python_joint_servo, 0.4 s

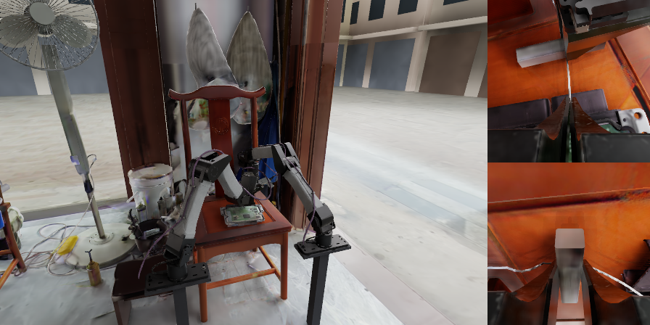R joints 16 143 125 -73 0 110, 460 -113 441, -3 0 -100, -100 8 3, 20. L joints -53 120 61 36 -34 -13, 378 -82 475, 90 -28 -33, -31 -95 -1, 1. Camera -738 280 1094, 90 -28 -34, -30 -95 0
right.servo_j([0.281, 2.497, 2.180, -1.279, -0.002, 1.928])
right.gripper.move(0.020)
left.servo_j([-0.930, 2.096, 1.058, 0.627, -0.587, -0.222])
left.gripper.move(0.001)

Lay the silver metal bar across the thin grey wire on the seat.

right.servo_j([0.273, 2.504, 2.124, -1.207, -0.006, 1.920])
right.gripper.move(0.009)
left.gripper.move(0.000)
